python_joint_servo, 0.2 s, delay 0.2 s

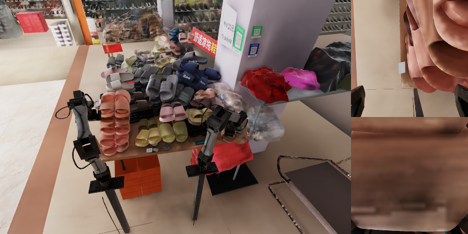R joints -58 100 66 -40 -28 54, 261 -577 83, 53 5 -85, -82 31 -49, 79. L joints 14 76 99 -83 5 12, 272 360 324, 50 3 -87, 1 -100 -3, 98. Camera -690 -4 1072, 76 -14 -64, -18 -98 0
right.servo_j([-1.011, 1.748, 1.152, -0.697, -0.488, 0.934])
right.gripper.move(0.079)
left.servo_j([0.237, 1.320, 1.721, -1.455, 0.090, 0.214])
left.gripper.move(0.098)

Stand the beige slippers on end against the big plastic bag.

right.servo_j([-1.069, 1.652, 0.932, -0.268, -0.746, 0.962])
right.gripper.move(0.074)
